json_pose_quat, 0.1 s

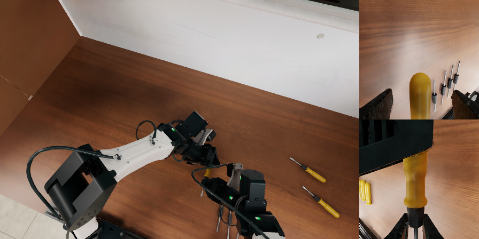R 265 -52 86, 23 69 -69, -1 -71 -71, 13. L 334 -45 86, -1 -70 -72, 1 -72 70, 55. Camera 164 3 771, 38 15 -91, 36 -93 0
{"right": {"position": [0.265, -0.052, 0.086], "rotation": [0.379, -0.918, 0.046, -0.106], "gripper": 0.013}, "left": {"position": [0.334, -0.045, 0.086], "rotation": [0.377, 0.926, 0.003, -0.008], "gripper": 0.055}}

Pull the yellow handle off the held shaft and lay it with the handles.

{"right": {"position": [0.265, -0.052, 0.087], "gripper": 0.000}, "left": {"rotation": [0.377, 0.926, 0.003, -0.009], "gripper": 0.052}}
